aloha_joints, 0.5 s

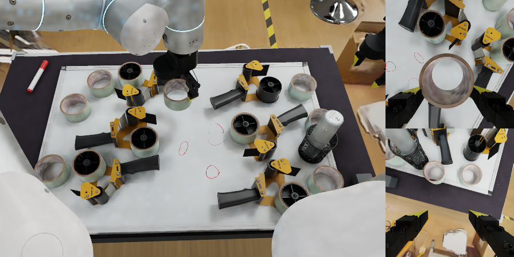R joints -119 70 -40 79 -39 35 -35, 766 -547 164, -1 9 -100, 97 26 2, 86. L joints 128 38 1 96 67 33 100, 746 -1 142, 0 1 -100, 87 49 0, 85. Camera 156 -15 894, 51 -1 -86, -2 -100 0
[2.234, 0.666, 0.015, 1.668, 1.172, 0.569, 1.754, 0.97, -2.076, 1.216, -0.694, 1.377, -0.677, 0.610, -0.610, 0.99]

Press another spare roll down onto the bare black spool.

[2.272, 0.581, -0.096, 1.589, 1.167, 0.495, 1.730, 0.55, -2.076, 1.217, -0.694, 1.377, -0.677, 0.610, -0.610, 1.00]
